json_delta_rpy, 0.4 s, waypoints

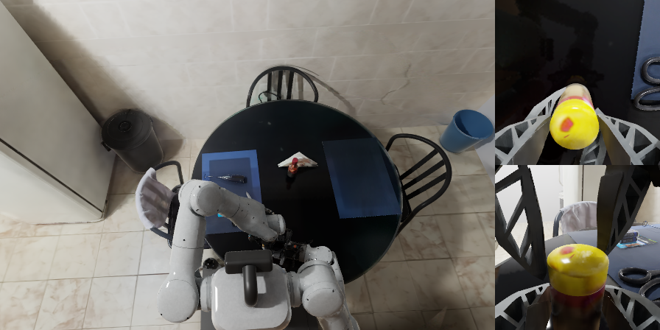R 229 -82 38, 34 92 -20, 94 -34 0, 41. L 228 -83 77, 1 0 -100, 100 8 1, 41. Camera -80 -9 1356, 48 0 -88, -5 -100 -2

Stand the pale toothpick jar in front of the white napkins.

{"right": {"position": {"x": -1.8, "y": 2.1, "z": -0.3}, "rotation": {"roll": 0.1, "pitch": 0.1, "yaw": 0.4}, "grip": 0.36}, "left": {"position": {"x": -0.2, "y": 0.4, "z": 0.4}, "rotation": {"roll": 0.0, "pitch": 0.0, "yaw": -0.1}, "grip": 0.35}}
